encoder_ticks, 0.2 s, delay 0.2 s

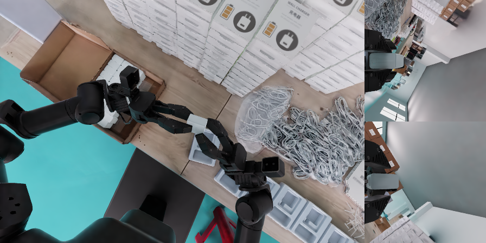R joints 18 -21 3 -122 -60 21 57, 342 -26 266, 25 87 43, 86 0 -50, 50. L joints -14 60 -38 -119 80 8 -43, 340 17 263, 8 -98 15, -87 1 50, 28. Camera 294 19 707, 9 4 -99, 42 -91 0
2255,1814,2079,666,1360,2290,2692,50,1886,2735,1615,693,2961,2134,1563,28

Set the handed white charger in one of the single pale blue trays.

2252,1802,2090,662,1352,2280,2679,0,1885,2735,1615,693,2961,2134,1563,0
